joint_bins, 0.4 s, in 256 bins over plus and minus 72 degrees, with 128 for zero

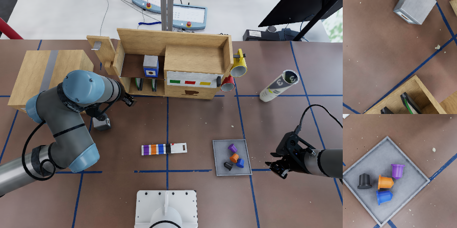R joints 20 -119 132 -51 98 29, 237 -422 153, 11 13 -98, 75 -66 0, 43. L joints -35 -120 -110 -93 -92 153, 513 168 206, 42 -5 -91, 60 76 24, 76. Camera 196 -10 811, 34 -2 -94, -2 -100 2

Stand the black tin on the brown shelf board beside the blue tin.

128 128 128 128 128 128 126 125 123 135 160 113 173 221
